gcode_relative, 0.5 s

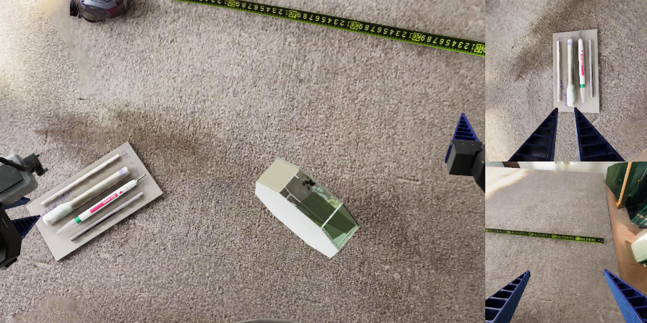R 440 -215 207, 81 13 -58, 17 -99 1, 103. L 224 333 86, 42 -24 -88, -66 -74 -11, 25. Camera 143 27 860, 26 7 -96, 24 -97 0

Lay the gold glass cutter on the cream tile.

T2 G91 G1 X0.3 Y-0.8 Z9.9 A0.0 B0.0 C0.0 S23.9
